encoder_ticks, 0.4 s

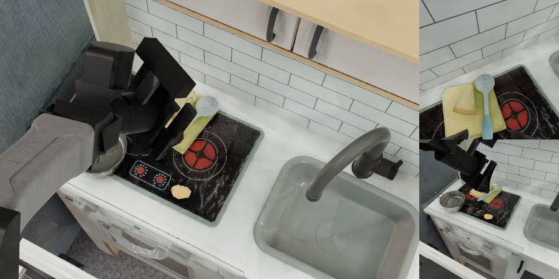R joints 11 96 56 -10 25 28, 398 25 70, 65 -30 -70, -43 -90 -1, 59. Camera 92 -207 856, 37 19 -91, 45 -89 0
2175,3146,2683,1934,2330,2368,59

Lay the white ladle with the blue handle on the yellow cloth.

2179,3077,2640,1906,2333,2372,74
